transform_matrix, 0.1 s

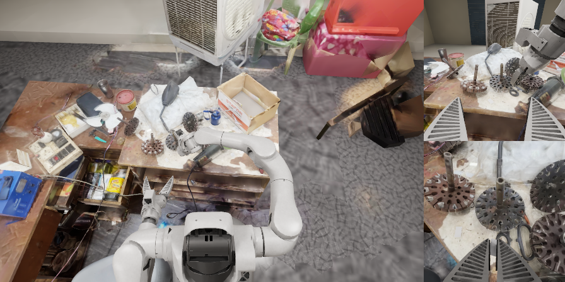R 555 167 90, 36 27 -89, 59 -81 0, 11. L 336 255 192, 92 -1 -38, 0 -100 2, 119. Camera -94 -14 1311, 50 1 -87, -1 -100 -1
right matrix: 0.723 0.587 0.364 0.555 0.522 -0.809 0.269 0.167 0.453 -0.005 -0.892 0.090; gripper: 0.011
left matrix: 0.381 0.002 0.925 0.336 0.019 -1.000 -0.006 0.255 0.924 0.020 -0.381 0.192; gripper: 0.119

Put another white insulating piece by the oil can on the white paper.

right matrix: 0.725 0.587 0.360 0.545 0.521 -0.810 0.269 0.188 0.450 -0.008 -0.893 0.077; gripper: 0.005
